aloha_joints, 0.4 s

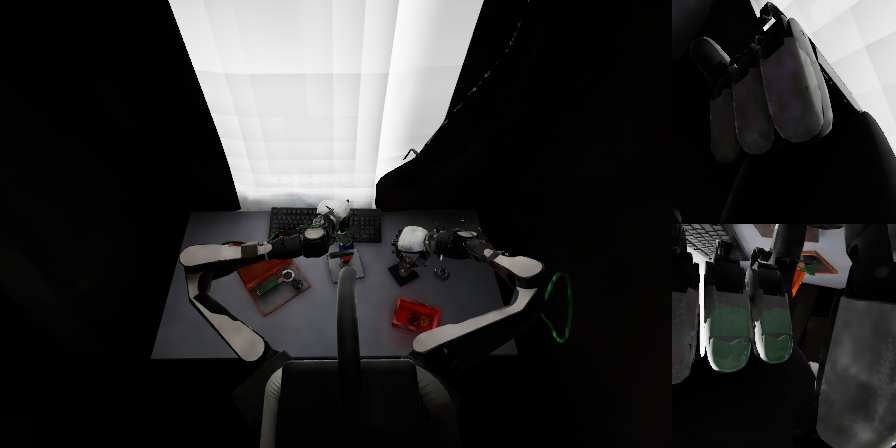R joints -46 -44 72 -65 45 -5, 390 -223 97, -45 31 -84, -60 -80 2, 30, tips 37 98 76, 40 44 84, 18 74 8, 34 71 -5, 48 69 -18. L joints -1 -73 40 66 67 -29, 415 -7 240, -2 -66 -75, 100 -2 0, 40, tips 29 -102 90, 32 -39 97, 16 -73 20, 28 -76 2, 48 -71 -4. Camera -169 15 1170, 55 1 -83, 2 -100 0
[-0.018, -1.269, 0.696, 1.150, 1.175, -0.498, 0.42, 0.029, -0.102, 0.090, 0.032, -0.039, 0.097, 0.016, -0.073, 0.020, 0.028, -0.076, 0.002, 0.048, -0.071, -0.004, -0.807, -0.767, 1.262, -1.138, 0.789, -0.091, 0.32, 0.037, 0.098, 0.076, 0.040, 0.044, 0.084, 0.018, 0.074, 0.008, 0.034, 0.071, -0.005, 0.048, 0.069, -0.018]

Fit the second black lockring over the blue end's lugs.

[0.076, -1.191, 0.627, 1.216, 1.215, -0.521, 0.49, 0.029, -0.101, 0.090, 0.032, -0.040, 0.097, 0.016, -0.073, 0.020, 0.028, -0.076, 0.002, 0.048, -0.071, -0.004, -0.475, -0.709, 1.206, -1.552, 0.758, 0.265, 0.17, 0.037, 0.098, 0.076, 0.040, 0.044, 0.084, 0.018, 0.074, 0.008, 0.034, 0.071, -0.005, 0.048, 0.069, -0.018]
